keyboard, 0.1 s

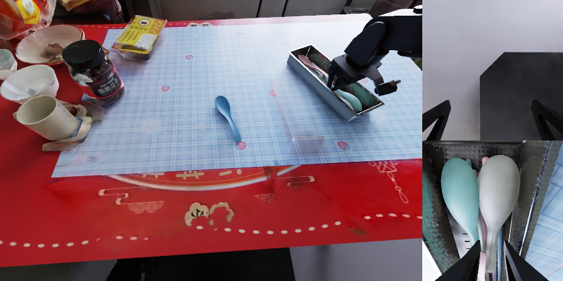R 350 388 401, -4 100 8, -91 0 -42, 28. L -247 805 -4, 0 94 35, 100 0 1, 99. Base. Camera 422, -1 86 50, 100 1 0

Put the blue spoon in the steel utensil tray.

R> d1 r1 s1 x1
